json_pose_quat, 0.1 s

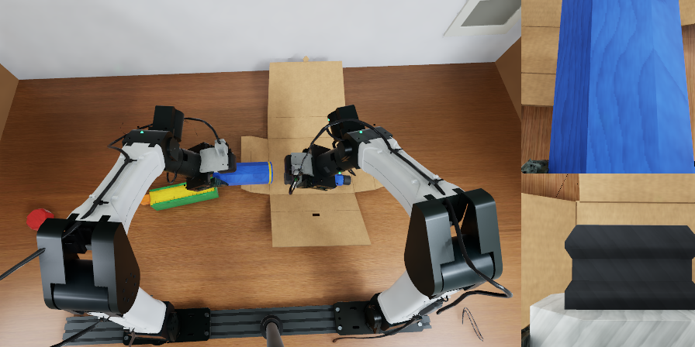R 340 -89 81, 4 57 -82, 100 -1 4, 53. L 344 108 110, 6 -62 -78, -100 -2 -6, 53. Camera 68 20 797, 37 -1 -93, -4 -100 -1
{"right": {"position": [0.340, -0.089, 0.081], "rotation": [0.196, -0.674, -0.675, -0.228], "gripper": 0.053}, "left": {"position": [0.344, 0.108, 0.110], "rotation": [0.211, 0.669, -0.666, 0.254], "gripper": 0.053}}

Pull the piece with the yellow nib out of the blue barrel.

{"right": {"position": [0.339, -0.088, 0.087], "rotation": [0.204, -0.661, -0.682, -0.238], "gripper": 0.013}, "left": {"position": [0.340, 0.108, 0.107], "rotation": [0.217, 0.663, -0.672, 0.248], "gripper": 0.013}}
